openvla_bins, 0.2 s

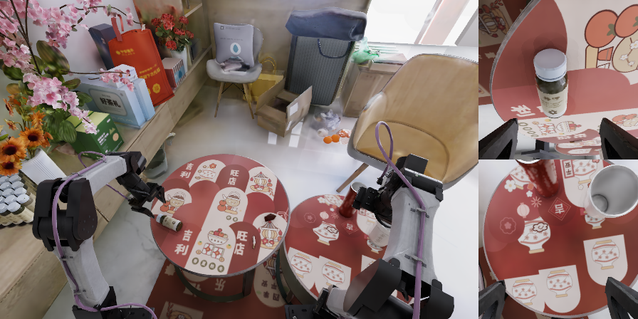R 407 160 663, 18 43 88, 84 40 -37, 80. L -309 185 821, 37 73 58, 41 -69 60, 62. Camera 813, 1 -69 -72

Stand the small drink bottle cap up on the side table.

139 127 121 132 134 129 226 128 128 128 129 128 128 176
